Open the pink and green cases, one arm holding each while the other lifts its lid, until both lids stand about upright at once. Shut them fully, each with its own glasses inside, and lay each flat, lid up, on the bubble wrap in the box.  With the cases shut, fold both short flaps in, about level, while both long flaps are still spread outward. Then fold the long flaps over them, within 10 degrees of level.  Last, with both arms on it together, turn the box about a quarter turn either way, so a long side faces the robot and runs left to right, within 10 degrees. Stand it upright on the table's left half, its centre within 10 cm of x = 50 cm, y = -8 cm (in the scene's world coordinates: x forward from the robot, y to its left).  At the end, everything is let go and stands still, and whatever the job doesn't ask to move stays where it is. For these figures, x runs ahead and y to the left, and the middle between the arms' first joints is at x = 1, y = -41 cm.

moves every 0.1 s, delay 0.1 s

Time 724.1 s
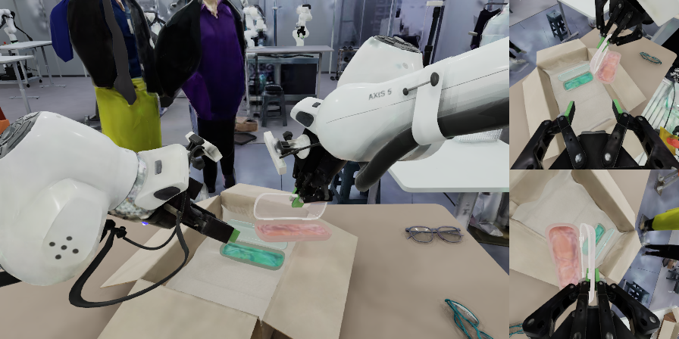C526 R513590398471591531483463591011e591507279 L476588376553571547569497428081e371508267

R479499500502519494490 L466498503495497505500
R479500499502518494490 L466498503495498505500
R479502499501518493490 L466498503495498504500
R478501500501518493490 L465498504495497504500
R478500501502518494490 L465498503496497505500
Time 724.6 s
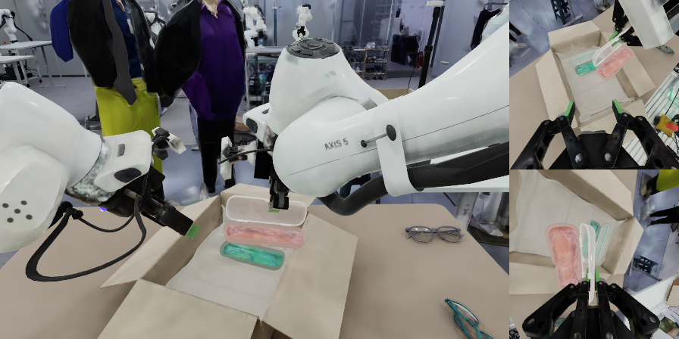C526 R501591398494592539511462592011e582508285 L458587378544579542573495432081e366512258

R480502500502516494490 L466498503496497505500
R482504499501515494490 L466497503495497505500
R484513500501513496490 L465497504495497505500
R486519501501511496490 L464497504495497505500
R489523500501510496490 L465498504495497505500
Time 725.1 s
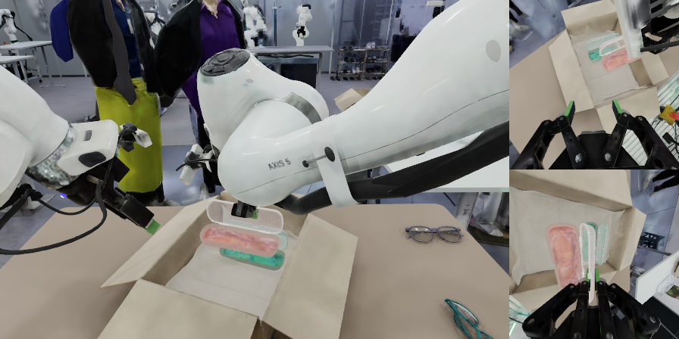C526 R492597397512591539531460586011e573512293 L439587380534586537578496437081e366514251

R492525500501506498490 L466498503495497505500
R496529500 L466497504495497505500
R501532501501501500490 L465498504495498505500
R500530501 L465497504495498505500
R498528501 L466498504495497505500
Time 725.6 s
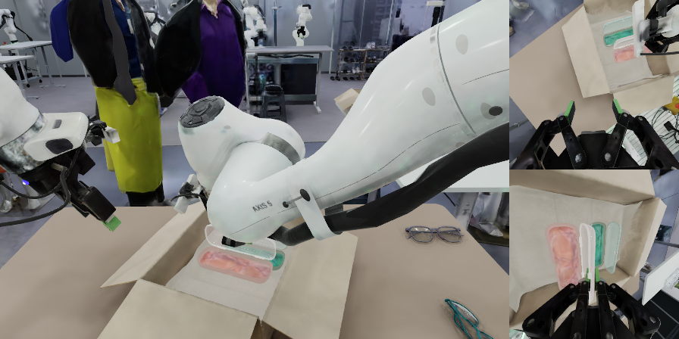C526 R490615397516591538535459584011e567515299 L419587382524593529581498442081e368514249

R499526501 L469498505495497505500
R500516501 L480499504497498503500
R500507501 L484498503498499502500
R500504500 L484499502498499502500
R500506499 L482498502498498503500
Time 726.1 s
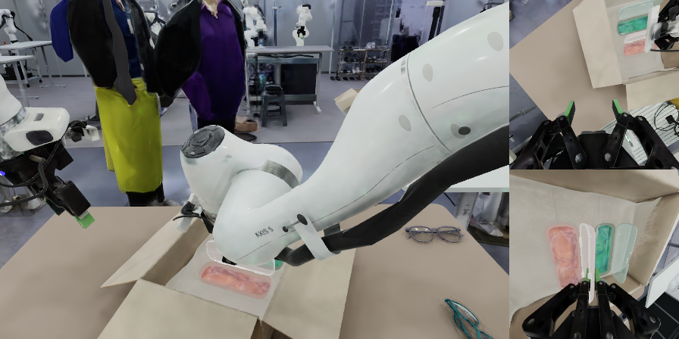C526 R490622397516591538536459584011e564517302 L408586383518595525583498445081e370513250

R499506500 L487498503498499502500
R499504501 L491499502499499502500
R500501501501500500527 L491499502
R500500501501500500527 L492499502499499502500
R500499500501500500526 L492499501e506498502
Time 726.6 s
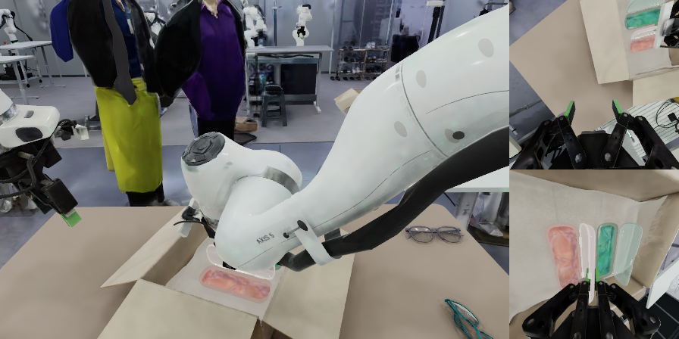C526 R490624397516591538536459584024e564517302 L404586383515596523584499446081e371513251

R500500500501499500517 L491498502499499501500
R500500500501499500508 L492499502499499501500
L496499501
L499499502
hold
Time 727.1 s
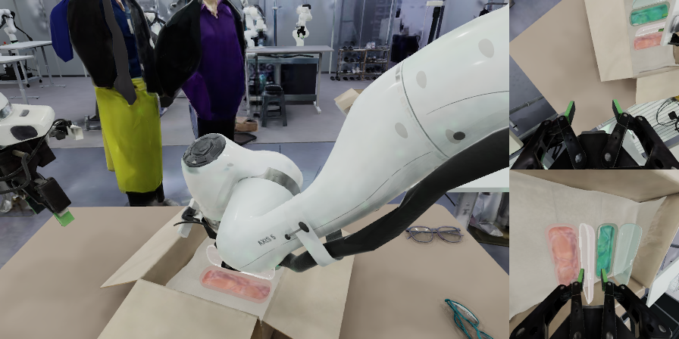C526 R490624397516591539535458584037e565516301 L402586384514597522585500447081e372512252

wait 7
R497482493
R494463485500501500500
R503458487500507502500
R513468496501512505500
R523485509502515507500
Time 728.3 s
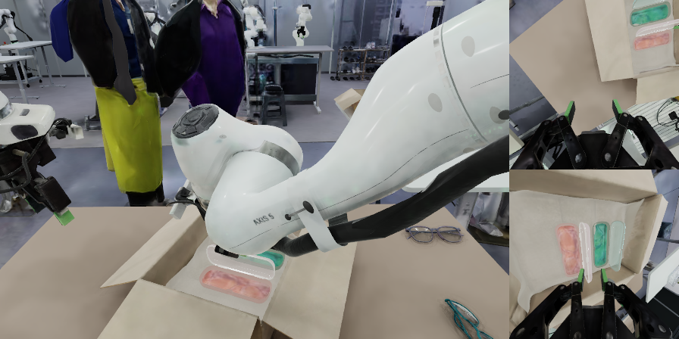C526 R491609394516591539545458579037e569513296 L401586384514597522585500447081e372512252

R525490509502517507500
R527494508501517507504
R528498509501517507500
R530501510501517508505
R529502510501517508500
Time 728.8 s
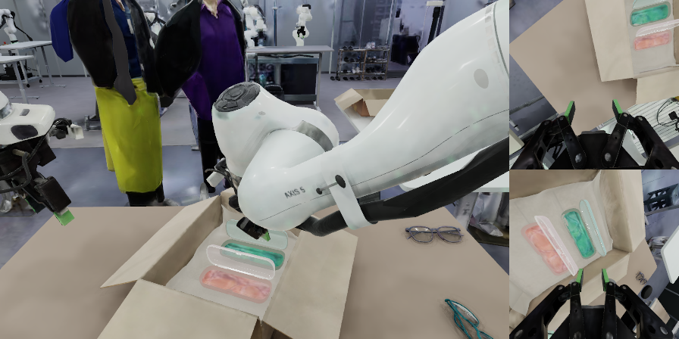C526 R508606400516592537576465555042e576511293 L401586384514597522585500447081e372512252

R529501509501516507500
R528501510501516507500
R528501510501517508500
R529500510501517508500
R529500510501517507505
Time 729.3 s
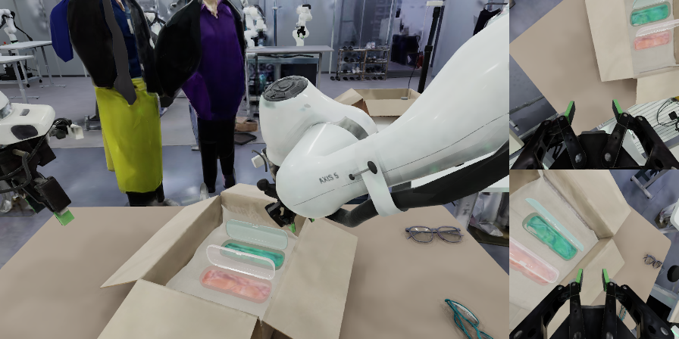C526 R522606405515593534592474529043e580509291 L401586384514597522585500447081e372512252

R528501509501517507505
R528502510501517507505
R529502510501517507500
R529503510500517507500
R528504510500517506500
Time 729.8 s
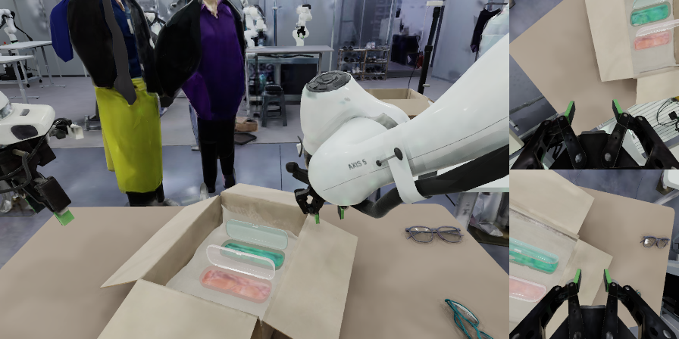C526 R539607410514594531599487496049e584509290 L401586384514597522585500447081e372512252

R527506510500517506500
R526507511499517506500
R527508511498517506505
R527508512499518506505
R526507511499518506505
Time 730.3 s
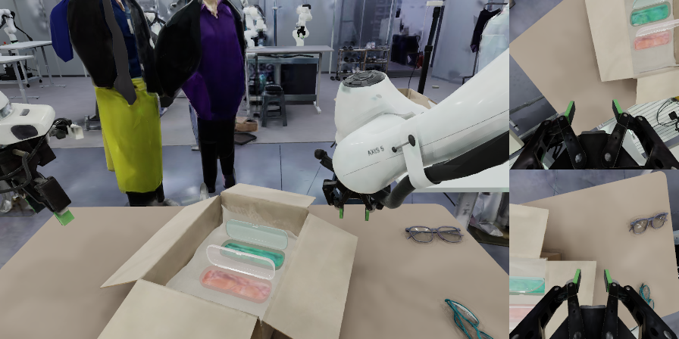C526 R554610415513596526593497463055e586509293 L401586384514597522585500447081e372512252

R526508511499517506500
R527508512498517506500
R527508512498518506500
R526508512498518505500
R526507511498517505500
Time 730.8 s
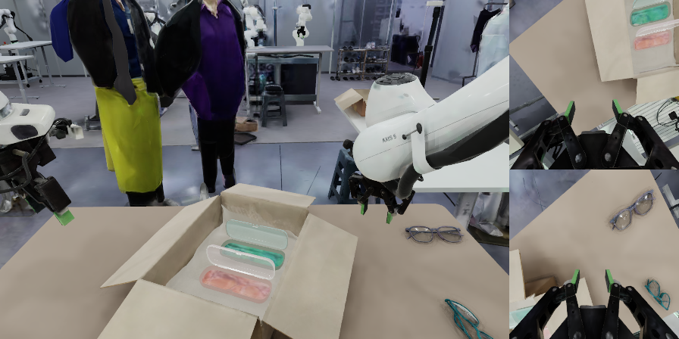C526 R571614421510598519572506431056e586511298 L401586384514597522585500447081e372512252

R526508511498517505500
R527509512498518505500
R526511511497518505506
R524511511496517505506
R525511511496517504505
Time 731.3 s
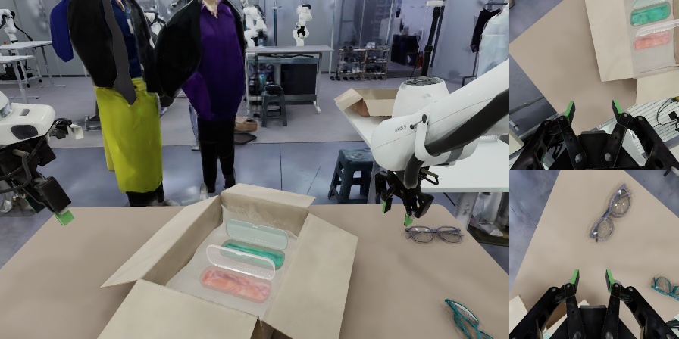C526 R585619425507599513547508412062e586514305 L401586384514597522585500447081e372512252

R525511512496518504500
R524513511496518504500
R522512510496516503500
R513507507497509502500
R509505506497507502500e505506511
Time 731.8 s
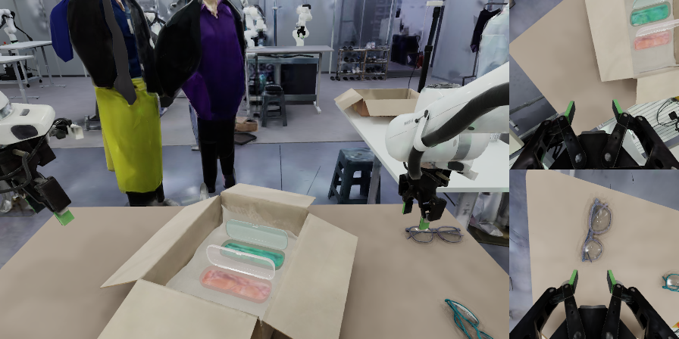C526 R597625430504600505519505402063e587518314 L401586384514597522585500447081e372512252

R510505505498509502500e506506510
R513506505498508502500
R507506504498506502500
R503504504498505501500
R506503504498504501500
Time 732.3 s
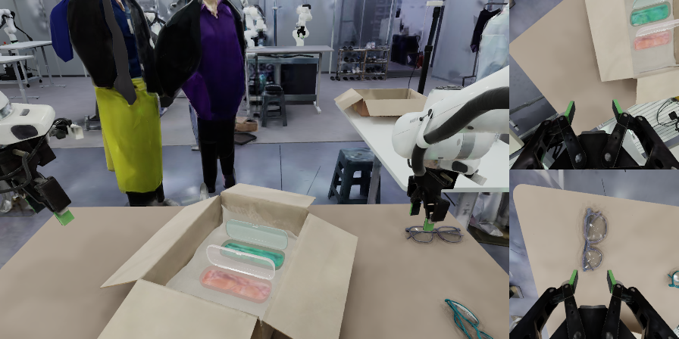C526 R602627432502600502505502400063e588521318 L401586384514597522585500447081e372512252

R505503503499504501500
R505503503499504501500
R505503503499504501500
R503503503499503502500
R501502502
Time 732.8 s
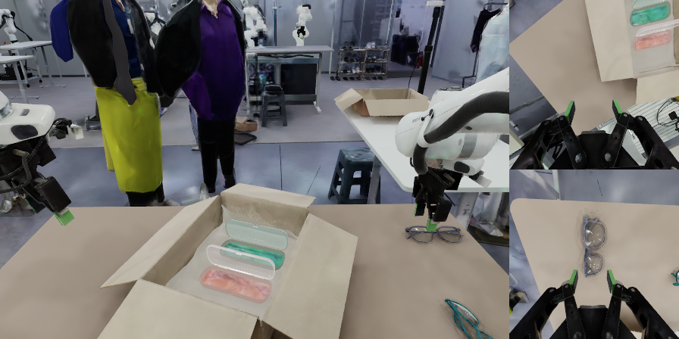C526 R606629433501600501498501400063e588522320 L401586384514597522585500447081e372512252

hold
R498500501
hold
hold
hold
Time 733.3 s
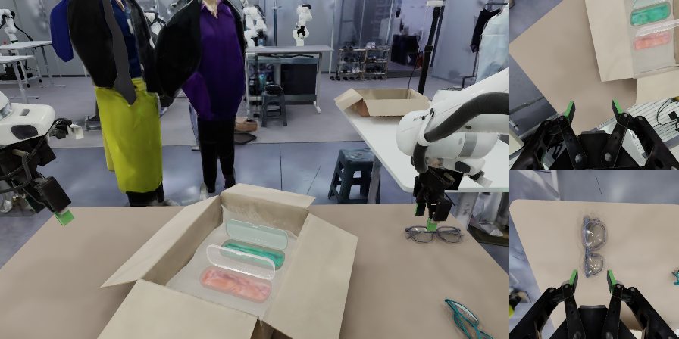C526 R605629433500600500498500400063e589523321 L401586384514597522585500447081e372512252

hold
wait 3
R499515498
R498530497500499500500
R498530498
R499515500
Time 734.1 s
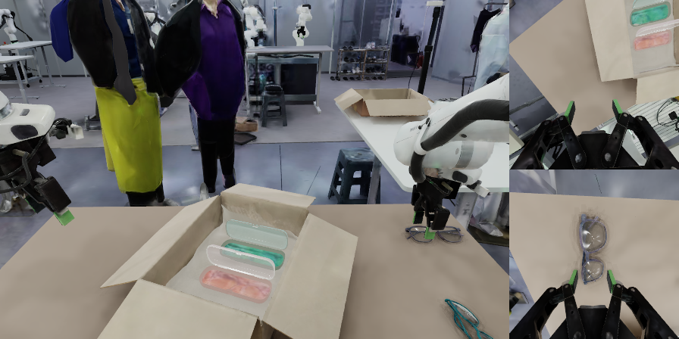C526 R605639432500600500499500400063e588524322 L401586384514597522585500447081e372512252

R500503500
R500502499500500500467
R500503499500500500467
R500501501500500500470
R500502498499500500479
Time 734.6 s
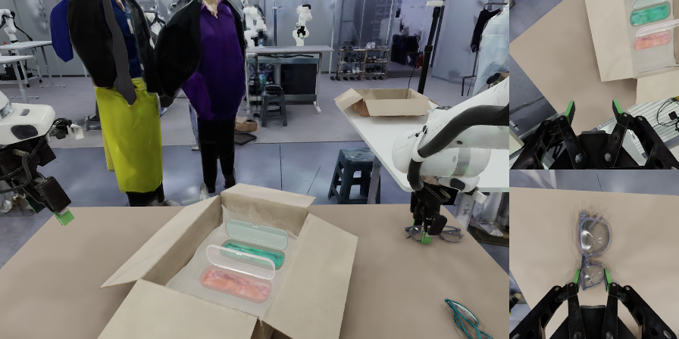C526 R605639432500600500499500400049e588525323 L401586384514597522585500447081e372512252

R500484498500500500481
R500467499500500499481
R500453499500500499481
R500455498
R501478499
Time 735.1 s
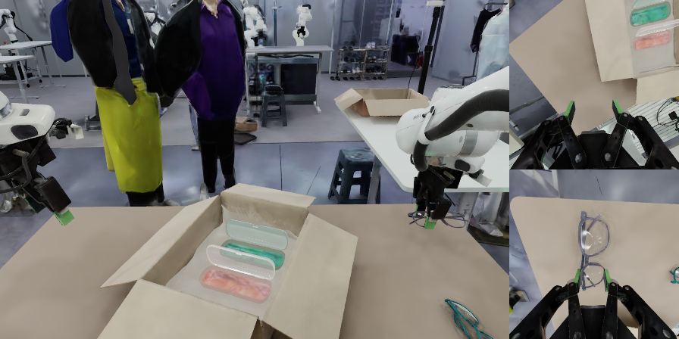C526 R604622432500600500499500400049e589522319 L401586384514597522585500447081e372512252

R501495500
R501503500
hold
R501498500
hold
